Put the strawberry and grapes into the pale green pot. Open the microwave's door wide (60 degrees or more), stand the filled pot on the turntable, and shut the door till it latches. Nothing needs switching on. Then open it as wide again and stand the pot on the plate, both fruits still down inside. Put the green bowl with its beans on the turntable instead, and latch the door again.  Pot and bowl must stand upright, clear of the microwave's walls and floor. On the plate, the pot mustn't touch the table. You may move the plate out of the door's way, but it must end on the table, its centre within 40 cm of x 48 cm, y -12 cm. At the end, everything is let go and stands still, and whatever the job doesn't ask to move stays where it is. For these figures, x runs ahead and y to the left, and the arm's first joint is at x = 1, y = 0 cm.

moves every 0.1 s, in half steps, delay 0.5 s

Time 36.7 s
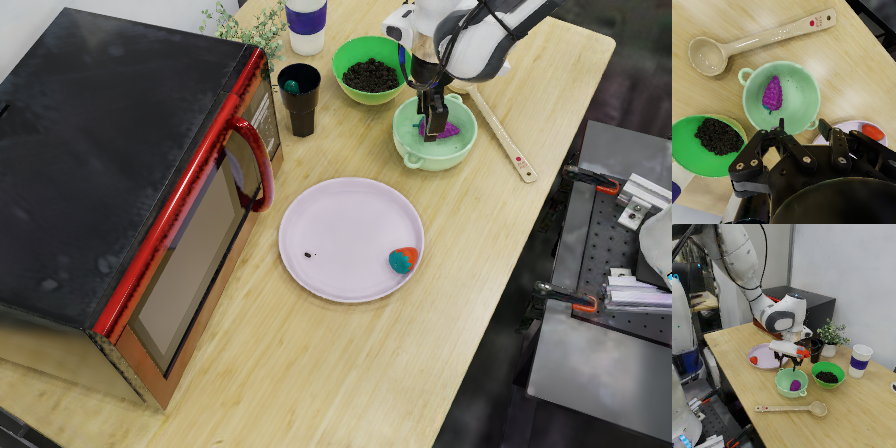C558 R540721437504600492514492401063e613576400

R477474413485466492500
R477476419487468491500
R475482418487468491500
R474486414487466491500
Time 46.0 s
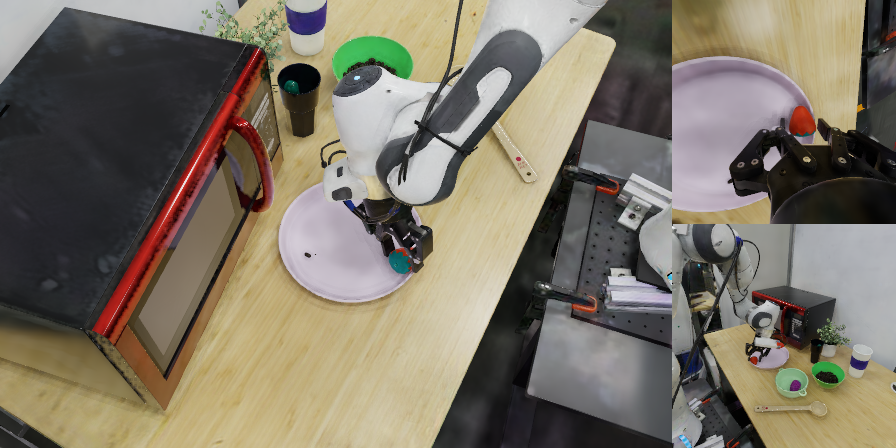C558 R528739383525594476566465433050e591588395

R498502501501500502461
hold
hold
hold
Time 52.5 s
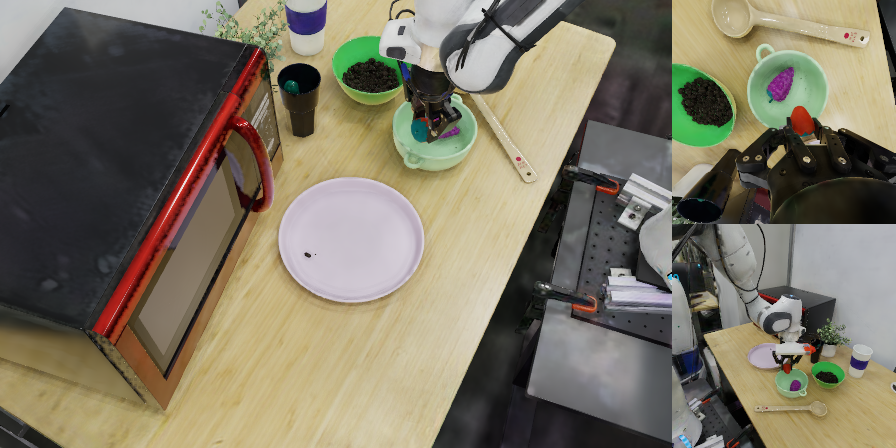C558 R540724440501600498548498412039e612577401

R495530512
R493528512
R493524512
R493524512
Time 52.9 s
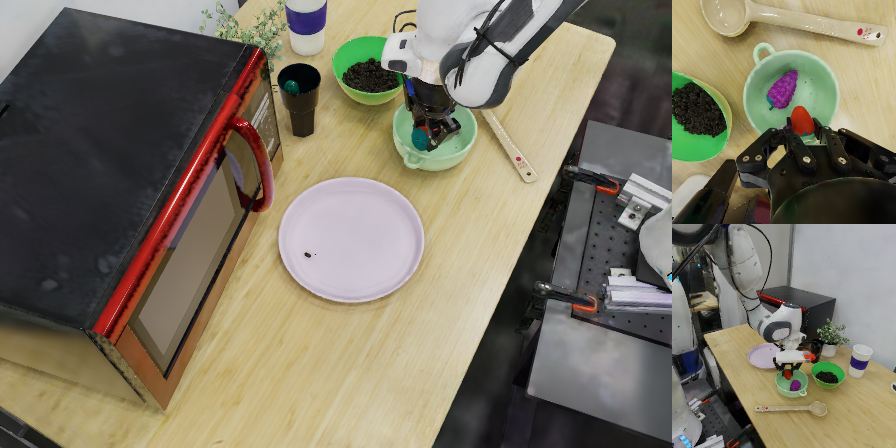C558 R541732441501600499548498412039e608579404

R491524513
R491520513
R489516512
R489510512
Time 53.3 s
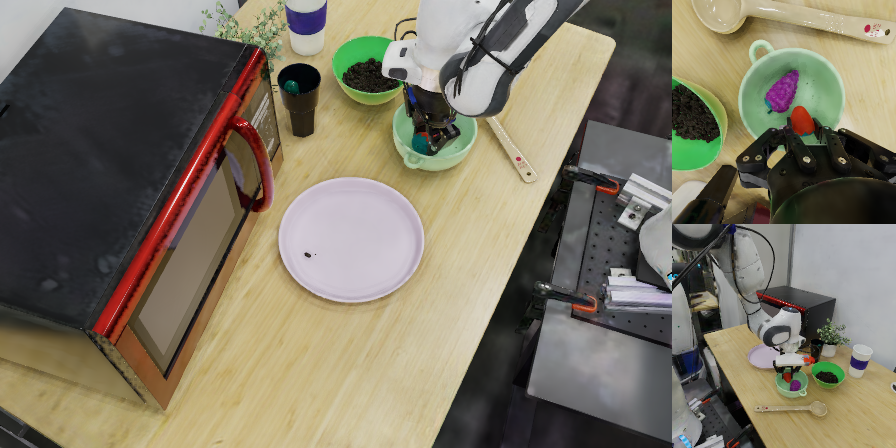C558 R541735441501600499548498412039e605581405

R489508512
R491506511
R491506511
R492506509
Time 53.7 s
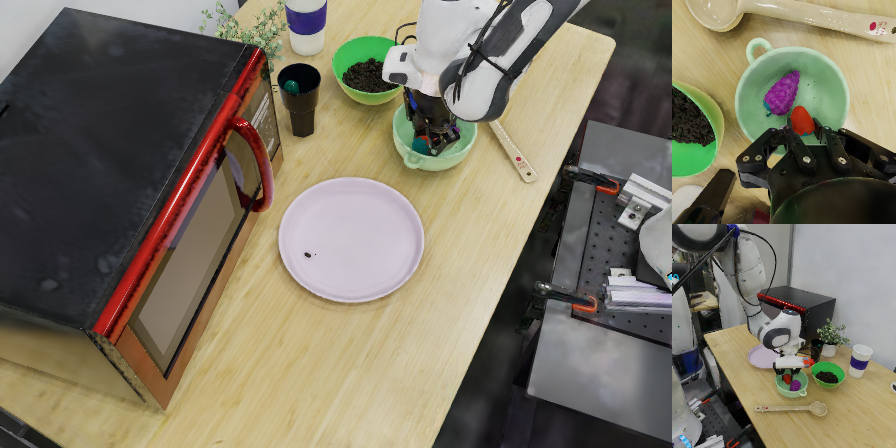C558 R542737441501600499548498412039e604582406

R496506507
R497504505
hold
hold
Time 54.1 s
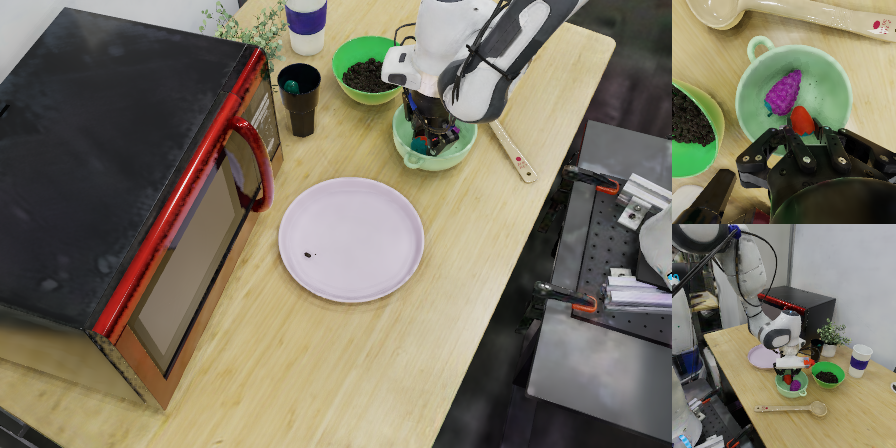C558 R541738441501600499549499413039e603583406

hold
hold
hold
hold
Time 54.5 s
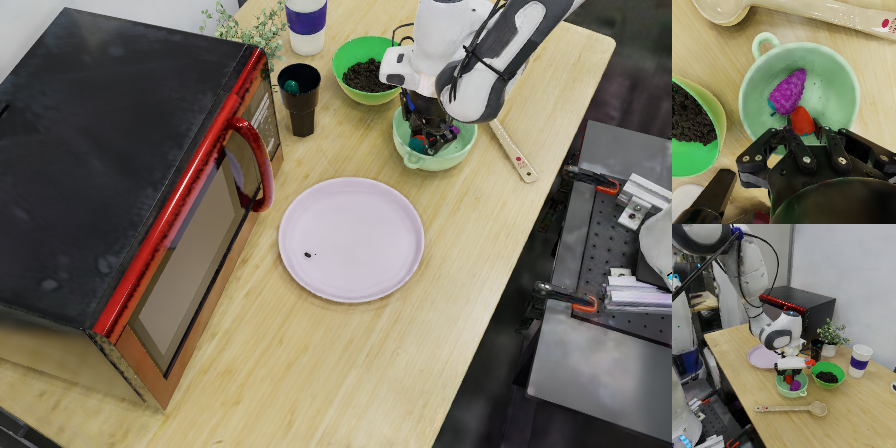C558 R540738442501600500550499413039e602583407

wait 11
R501498498500500500515
R501496498500500500515
R502496499500500500515
R502494499500500500509
R502482499
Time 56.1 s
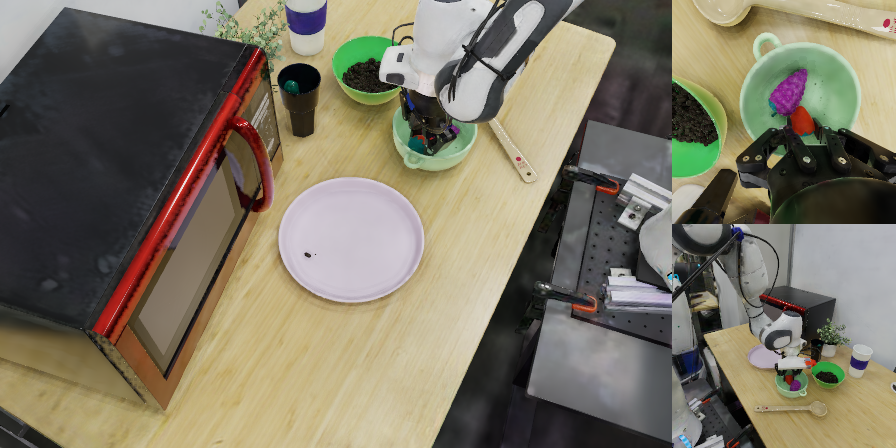C558 R540738442500600500549499413039e602583407

R502468499
R501436496
R501408489502502499500
R491396465504510499476
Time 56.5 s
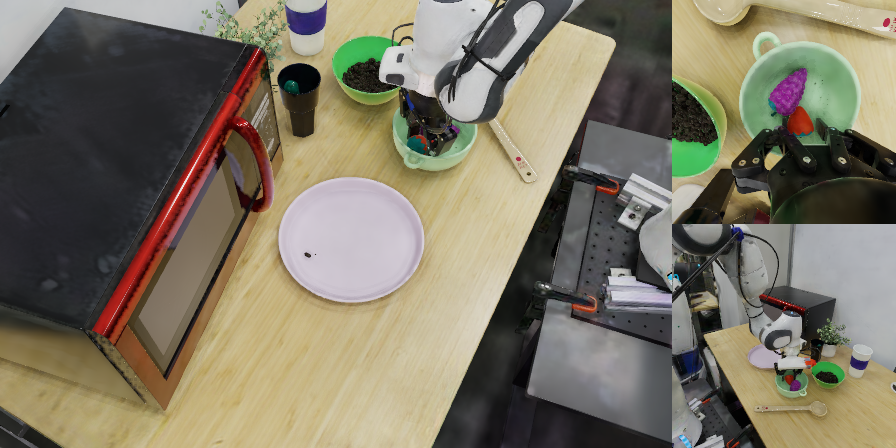C558 R540738442500600500550499413054e602583407

R483394445506516498476
R476420424508522498479
R474448414510526497488
R474470414510528497500
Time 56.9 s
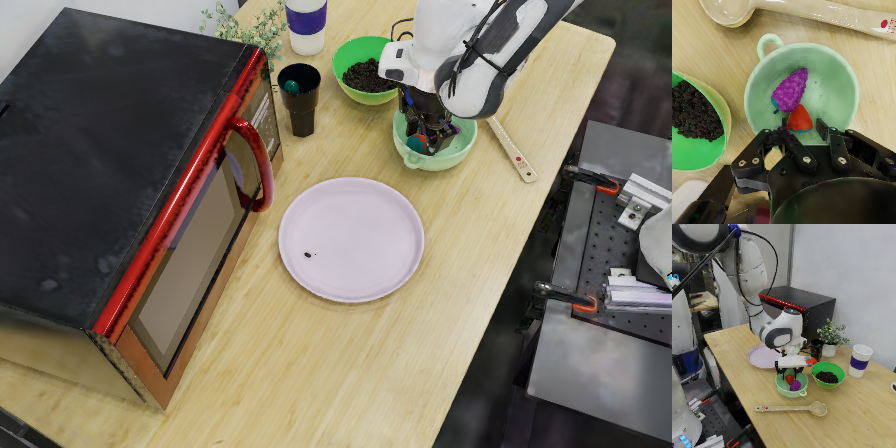C558 R539734443500600500550500413054e605581404

R488488441507522496500
R485492444507522496500
R480492443509526495500
R469490432511528496500
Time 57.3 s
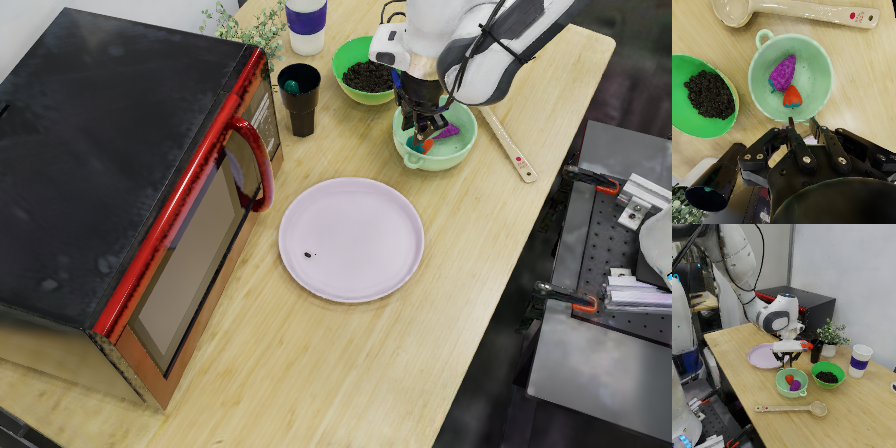C558 R533720434498600503542503409030e612577398

R473490446510522497500
R466492444510522497500
R461494443511526496500
R455496436511528496500
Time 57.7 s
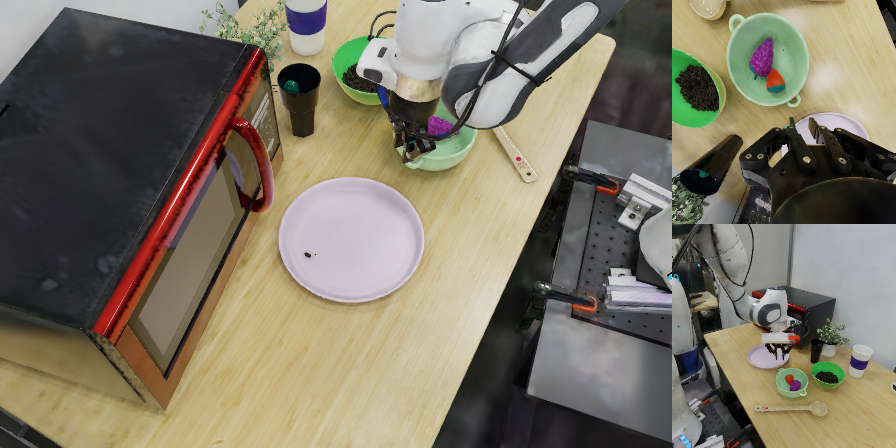C558 R529719423499600505532505405030e613576395

R461500449510522497500
R459504448511522495500
R456508446511526495500
R449508436513528496500
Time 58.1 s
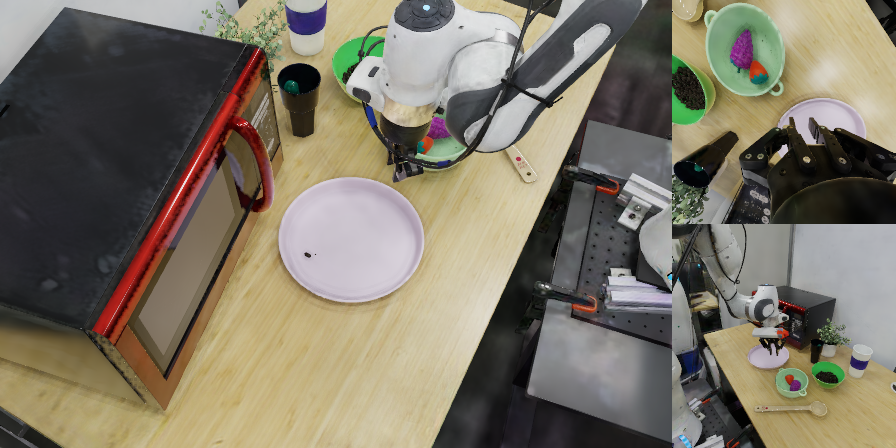C558 R524718413499600509521509403030e612576392

R456508451511522496500
R454510447511522496500
R452510446511526496500
R446508439513530496500
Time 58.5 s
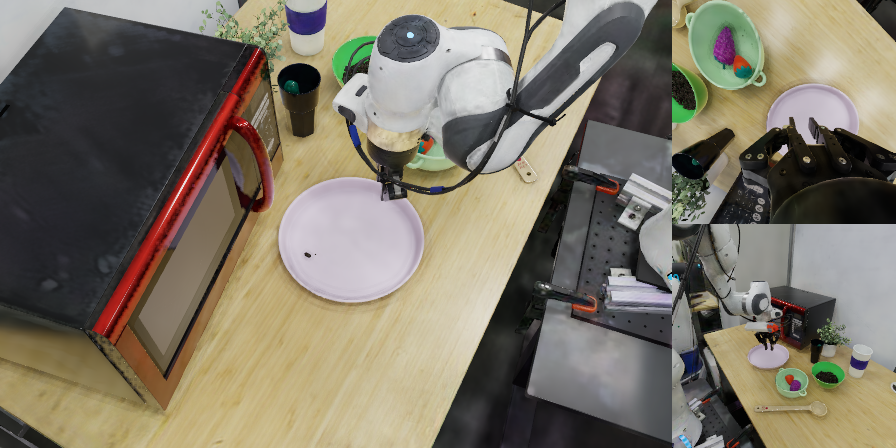C558 R519717403501599512510512401030e609577390

R456508453511522496500
R453512448514522498500
R450514446514526498500
R445514437516528497500
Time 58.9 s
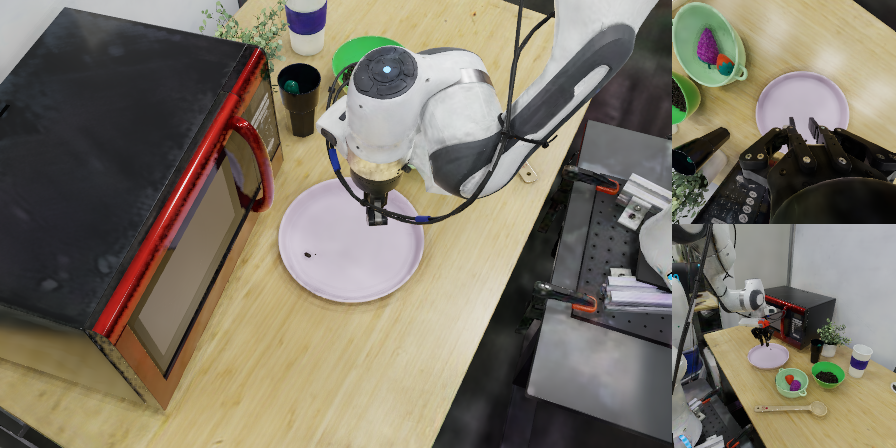C558 R513717392502599515500515401030e605579387

R454512451512522498500
R451516448514524498500
R450518453514526498500
R450520453514526498500
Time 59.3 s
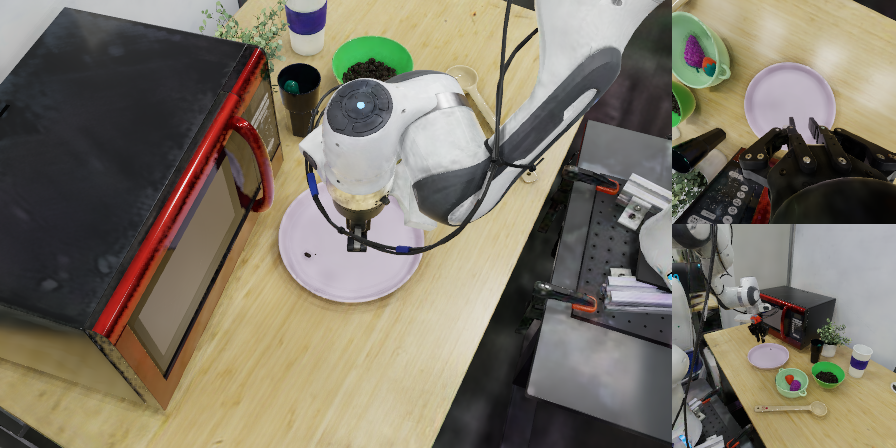C558 R508717384504598518490518402030e600581384

R454520460512522498500
R461526468512518498500
R466528479512516498500
R471528488512514498500
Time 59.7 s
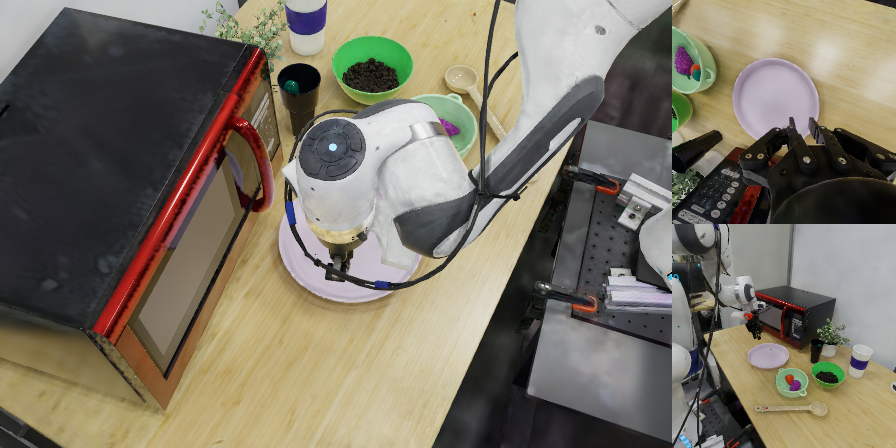C558 R502718372507598521478522405030e594586380

R475526493510512499500
R476522497510512499500
R482516501510510499500
R485516507508508500500
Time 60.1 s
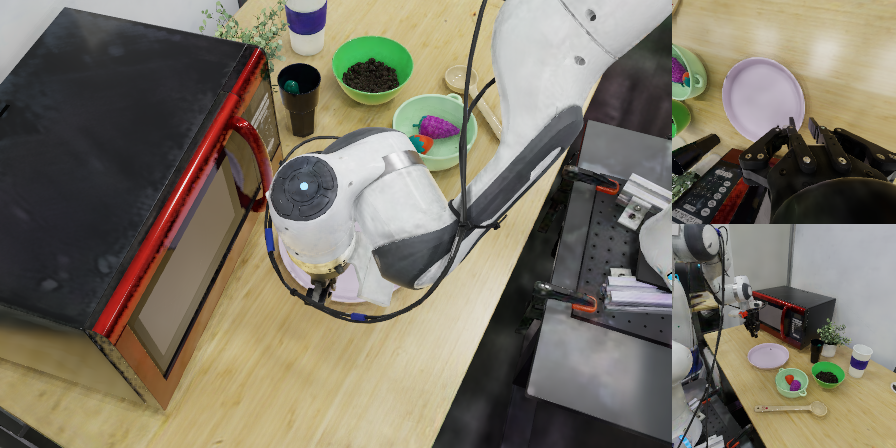C558 R498720365509597523471524407030e589590377

R488518510508506500500
R490522514508506500500
R490522514508506500500
R490516514508506500500
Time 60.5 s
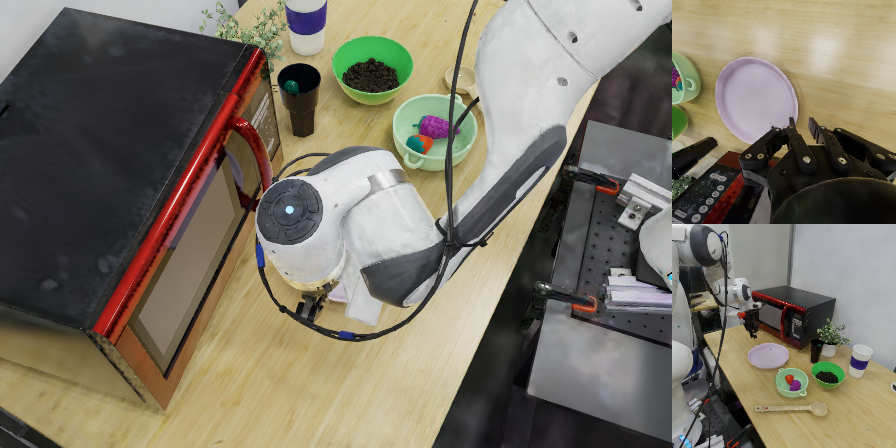C558 R495723362510597524467526409030e586593375

R489512512508504500500
R489508512508504500500
R490506514508504500500
R490506514508504500500
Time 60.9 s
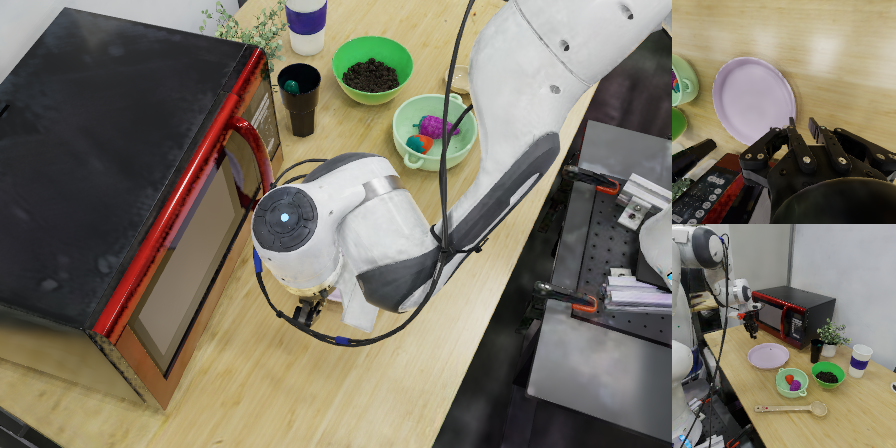C558 R495725362511596524466526410030e584595375

R493506511506504500500
R495504506
R499502502
hold
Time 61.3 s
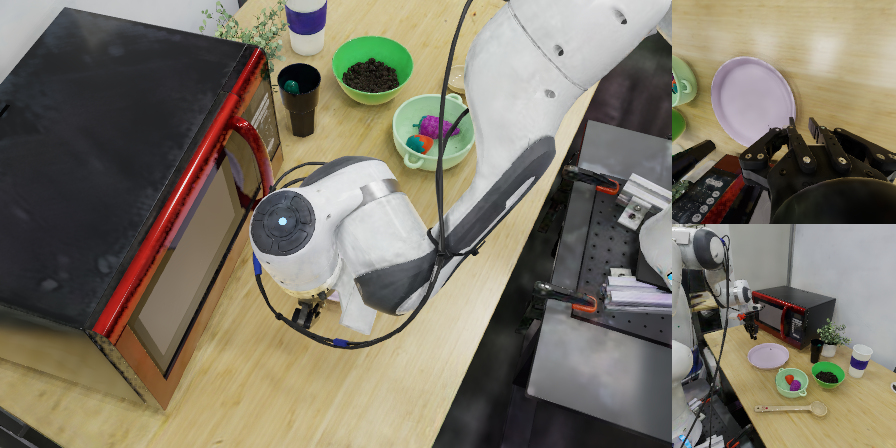C558 R495726362511596525466527410030e583596374

hold
hold
hold
R502508501
